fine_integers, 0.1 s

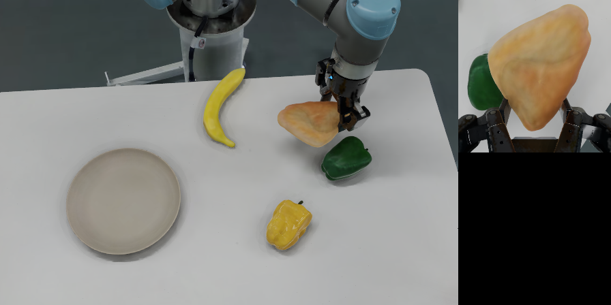R 398 328 103, 0 0 -100, -81 -59 0, 61. Camera 962 214 970, -45 -7 -89, -18 98 1
39769,32850,10300,-28012,14217,-50,6127

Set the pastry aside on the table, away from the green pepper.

35300,28668,5027,-28481,13236,-59,2108
